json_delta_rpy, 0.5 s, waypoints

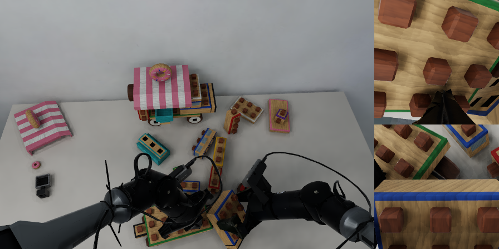R 207 -105 92, 17 66 -74, 74 -58 -35, 95. L 182 -17 88, -9 -38 -92, 54 -79 28, 0. Camera 14 15 800, 54 -3 -84, -5 -100 0

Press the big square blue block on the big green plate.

{"right": {"position": {"x": 2.9, "y": 9.2, "z": 17.7}, "rotation": {"roll": 2.9, "pitch": -0.6, "yaw": 0.5}, "grip": 0.55}, "left": {"position": {"x": 2.4, "y": -8.7, "z": 9.7}, "rotation": {"roll": -1.4, "pitch": -1.2, "yaw": -0.5}}}
